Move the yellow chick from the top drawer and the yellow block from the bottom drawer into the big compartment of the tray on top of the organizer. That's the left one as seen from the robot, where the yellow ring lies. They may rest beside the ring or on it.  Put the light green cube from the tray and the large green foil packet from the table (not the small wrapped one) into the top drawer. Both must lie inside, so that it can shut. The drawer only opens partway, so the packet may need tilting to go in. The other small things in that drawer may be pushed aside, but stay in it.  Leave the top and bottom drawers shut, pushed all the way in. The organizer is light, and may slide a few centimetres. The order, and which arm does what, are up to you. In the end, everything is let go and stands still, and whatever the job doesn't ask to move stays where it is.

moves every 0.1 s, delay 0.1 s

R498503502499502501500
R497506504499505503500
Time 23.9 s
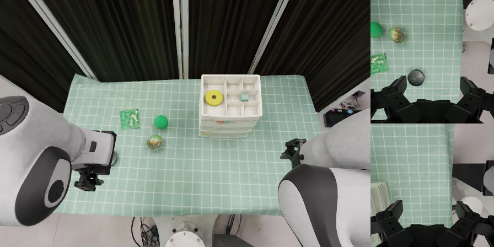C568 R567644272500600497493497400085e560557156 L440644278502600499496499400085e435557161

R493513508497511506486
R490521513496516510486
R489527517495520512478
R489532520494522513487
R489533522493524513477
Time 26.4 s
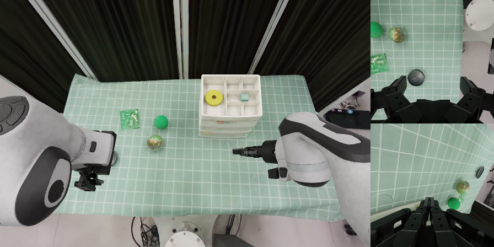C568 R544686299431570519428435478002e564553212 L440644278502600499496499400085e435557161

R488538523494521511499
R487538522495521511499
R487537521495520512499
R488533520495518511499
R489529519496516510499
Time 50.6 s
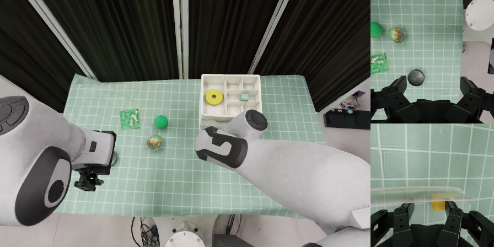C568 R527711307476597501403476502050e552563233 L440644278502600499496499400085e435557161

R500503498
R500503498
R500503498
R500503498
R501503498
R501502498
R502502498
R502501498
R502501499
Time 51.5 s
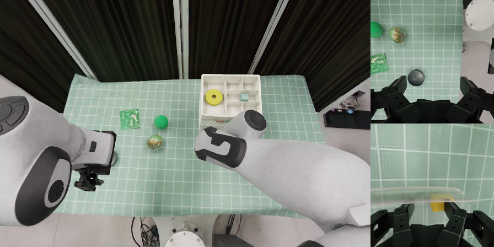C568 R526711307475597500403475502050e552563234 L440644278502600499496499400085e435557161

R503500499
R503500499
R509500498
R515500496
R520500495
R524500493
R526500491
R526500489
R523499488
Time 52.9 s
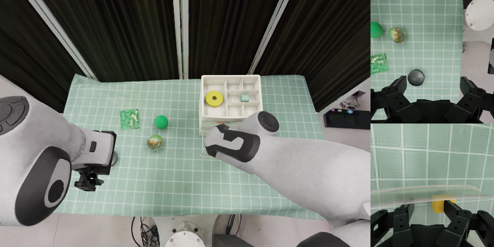C568 R535713307475597501403475502050e556563235 L440644278502600499496499400085e435557161

R509490489
R509484489
R505480490499501497500
R500478491499500496500
R491478494498500493506
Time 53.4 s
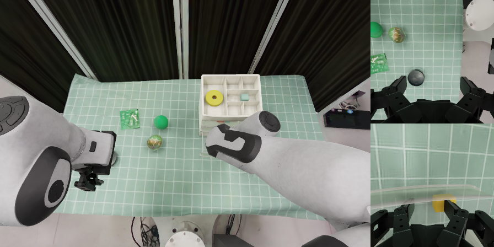C568 R536712307475597502403475502050e556563234 L440644278502600499496499400085e435557161

R481479496498501492506
R478481496498501492510
R479483498498502492506
R489488499498502494500
R497493499499502496500
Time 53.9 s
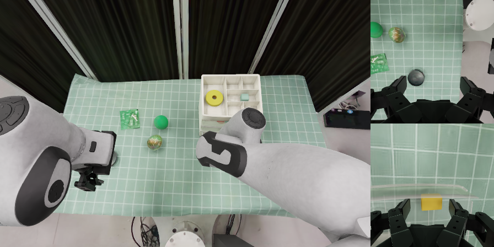C568 R529709308483599501401483501062e552562232 L440644278502600499496499400085e435557161

R503498498499502498500
R506501498499502498500
R505501499
R504502500
R503502501
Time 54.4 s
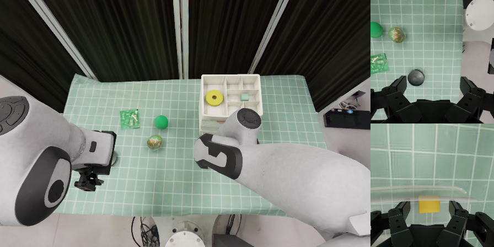C568 R529710307485599500401485501062e551562232 L440644278502600499496499400085e435557161

R502501502
R502502503
R502502503
R501500503
R501498503
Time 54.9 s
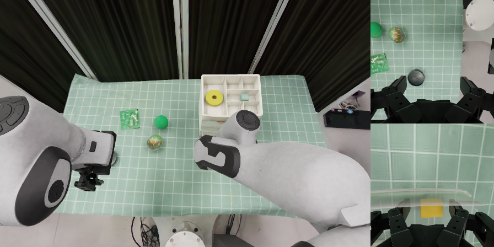C568 R530713306485599500401485502062e550564234 L440644278502600499496499400085e435557161

R500496503
R500494503
R500494503
R500494503
R500494503
R500494503
R500494503
R500494503
R500495502
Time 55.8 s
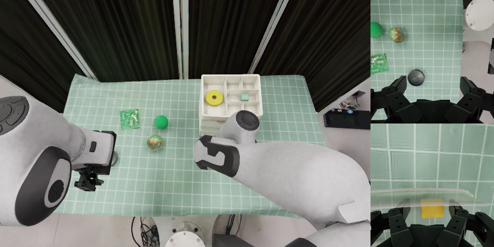C568 R530713307486599500401486502062e550564235 L440644278502600499496499400085e435557161

R500495500
R500496499
R501497498
R501497498
R501497497
R500497497
R500497497
R500497497
R500497497
R500497497
R500497497
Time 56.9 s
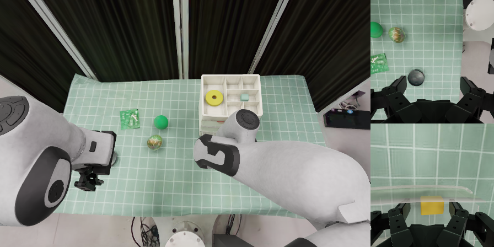C568 R530713308485599501401485502062e550564235 L440644278502600499496499400085e435557161

R501497497
R501497497
R501498497
R501499496
R501499496
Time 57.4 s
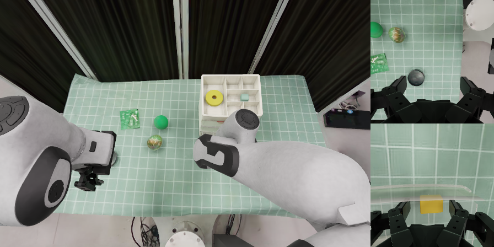C568 R529712308486599501401486503062e550564234 L440644278502600499496499400085e435557161

R501499496499499499460
R501499496499499499460
R501499496499499500460
R502499496499499500460
R502499496499500500460
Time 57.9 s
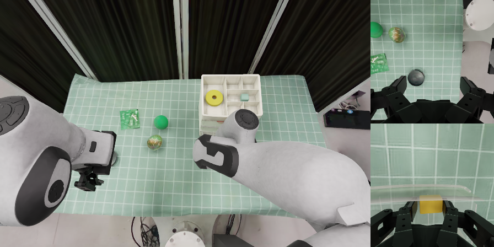C568 R529712308486599501401486503038e550564234 L440644278502600499496499400085e435557161

R502500496499500500465
R502500496499500500465
R502500496499499500465
R502500496
R502500496
R502500496
R502500496
R502500496
R502500496
R502499497
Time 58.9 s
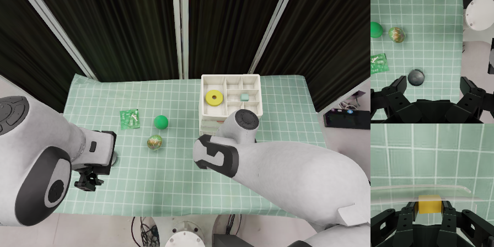C568 R529712308486599501401486503035e550564234 L440644278502600499496499400085e435557161

R502499497
R502499498
hold
hold
hold
R501488499
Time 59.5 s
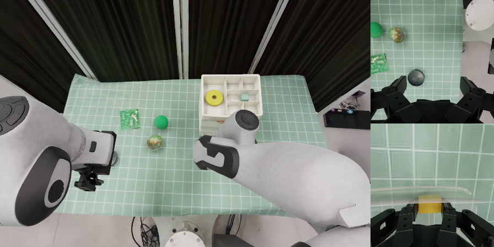C568 R529712307486599501401486503035e550564234 L440644278502600499496499400085e435557161

R500477499
R499463498
R499452497
R496441497
R494434498
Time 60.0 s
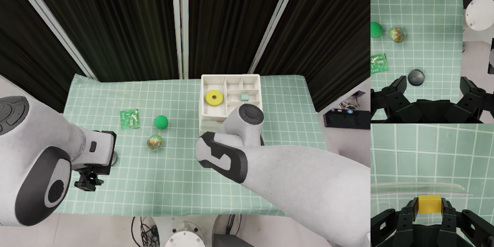C568 R530703307486599500401486501035e552559227 L440644278502600499496499400085e435557161

R490427498500502497490
R488422498500502495490
R486420498500503494490
R485419500501503494490
R485419502501503494490
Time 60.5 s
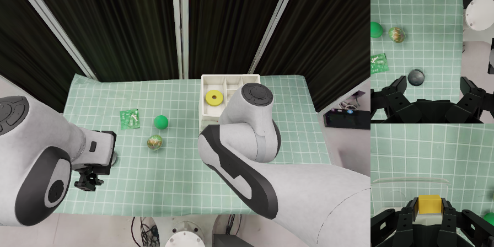C568 R529676306491600499400491501035e557552209 L440644278502600499496499400085e435557161

R485420503501502493490
R485429515500502494490
R485438528500502494490
R487461542500501496490
R488482552
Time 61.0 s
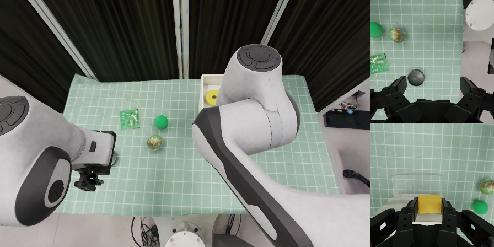C568 R527650307498600500400498502035e559550197 L440644278502600499496499400085e435557161

R489499553
R491509557
R493512560
R493510552
R492517542
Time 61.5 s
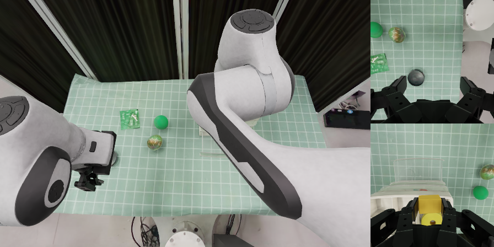C568 R526645323500600501400500503035e556552209 L440644278502600499496499400085e435557161

R491525532
R491532520
R491535514
R491530512
R491527510
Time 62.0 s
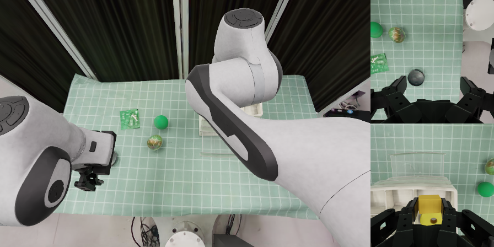C568 R527652329501600498400501504035e554555218 L440644278502600499496499400085e435557161

R491524508502498502490
R491519508502498502490
R491518508502499502490
R491517509503499502490
R491517509503499502490
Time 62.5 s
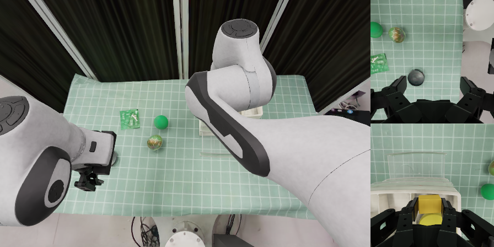C568 R527658329502600497400502504035e553556220 L440644278502600499496499400085e435557161

R491515508503499502490
R491516508502499502490
R491516508
R491516508
R491515508
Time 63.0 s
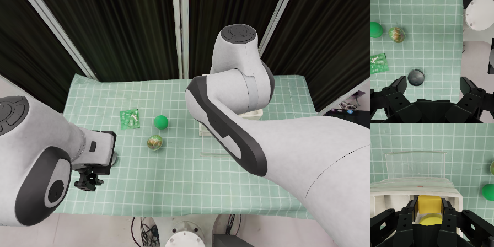C568 R527661329501600498400501504035e553556221 L440644278502600499496499400085e435557161

R491512508502499502490
R491510508502499502490
R491509508502499502490
R491509508502499502490
R491509508502499502490
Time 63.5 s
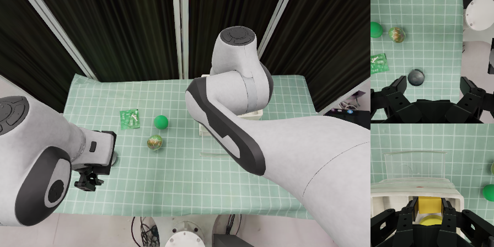C568 R527662329501600498400501504035e553557222 L440644278502600499496499400085e435557161

R491508507
R492506505
R494503503
R495500502
R496498501
